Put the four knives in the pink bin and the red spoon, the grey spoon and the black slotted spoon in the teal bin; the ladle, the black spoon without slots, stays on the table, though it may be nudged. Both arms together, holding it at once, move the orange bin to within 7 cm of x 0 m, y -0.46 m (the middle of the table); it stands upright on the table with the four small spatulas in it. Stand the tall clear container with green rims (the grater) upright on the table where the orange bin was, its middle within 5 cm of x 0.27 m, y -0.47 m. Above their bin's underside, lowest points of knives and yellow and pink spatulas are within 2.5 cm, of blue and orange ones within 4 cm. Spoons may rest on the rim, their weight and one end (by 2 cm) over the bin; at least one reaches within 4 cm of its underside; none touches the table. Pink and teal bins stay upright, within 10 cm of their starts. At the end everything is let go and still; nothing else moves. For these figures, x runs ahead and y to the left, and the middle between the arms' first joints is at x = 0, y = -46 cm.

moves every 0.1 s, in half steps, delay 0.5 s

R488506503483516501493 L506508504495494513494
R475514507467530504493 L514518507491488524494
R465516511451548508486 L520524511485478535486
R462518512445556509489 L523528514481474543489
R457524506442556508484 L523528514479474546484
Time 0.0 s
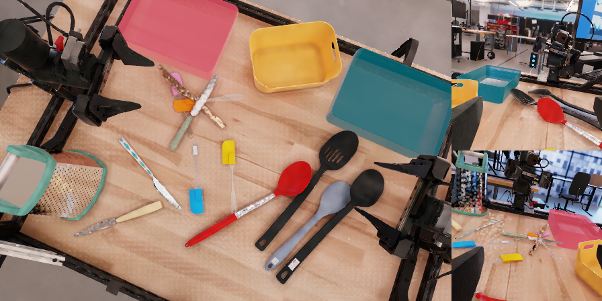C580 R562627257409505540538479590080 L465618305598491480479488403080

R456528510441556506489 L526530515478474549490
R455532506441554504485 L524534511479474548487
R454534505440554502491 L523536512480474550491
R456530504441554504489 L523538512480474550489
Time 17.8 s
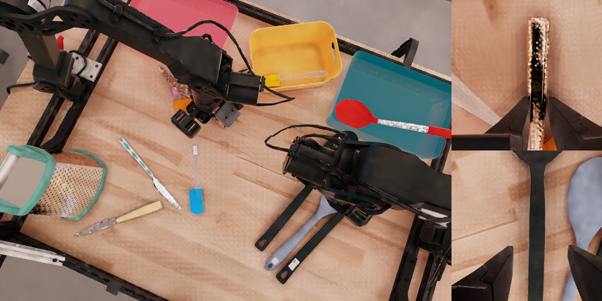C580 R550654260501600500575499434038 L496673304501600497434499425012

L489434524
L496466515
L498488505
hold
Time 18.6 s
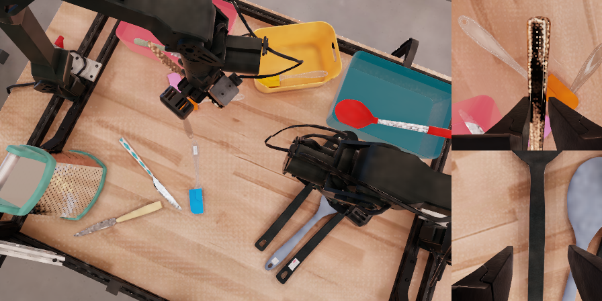C580 R550654260501600500575499434038 L494653308501600497434498425012

L487490621498438496490
L484488633498432494490
L483502636498430494490
L484518633498432494490
L491568589498454496490
L499610548498476496490
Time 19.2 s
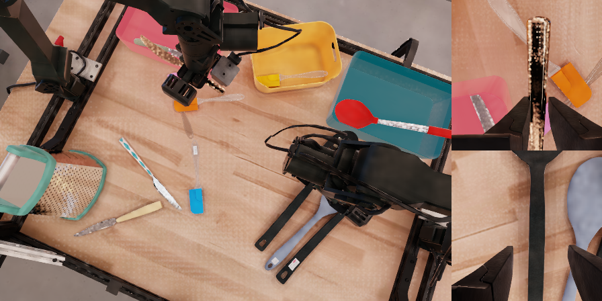C580 R550654260501600500575499434038 L493651323503600497454499411012

L501604513500492500490
L502570506
L503534501500500500514
L498514501498500501511
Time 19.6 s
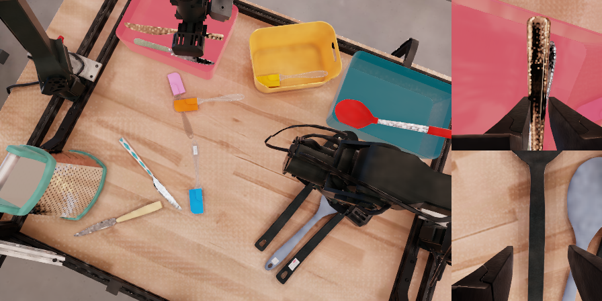C580 R550654260501600500575499434038 L490655351508600499499499400012

L501502502499500498508
hold
hold
hold
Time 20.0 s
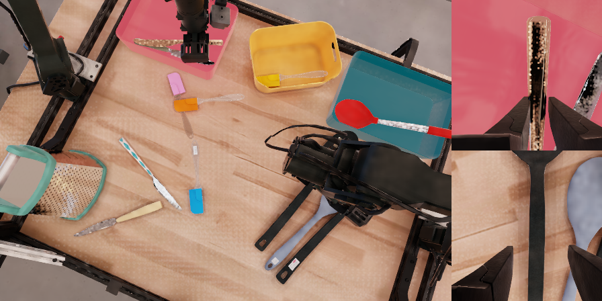C580 R550654260501600500575499434038 L490672352508600499502499400013

hold
R500502500 L499464487
L495428478501498502500
L495400454499496503509
